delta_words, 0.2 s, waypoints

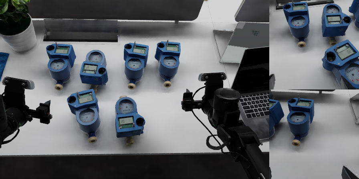R 247 651 371, -8 53 84, 100 1 9, 87. L -275 622 310, 15 60 79, 98 -1 -19, 81. Camera 871, 4 87 50, 100 -4 0

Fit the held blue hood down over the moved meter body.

R right 19 up 17 near 49 tipnear 2 ccw 4 open 1 L right 0 tipaway 0 open 1
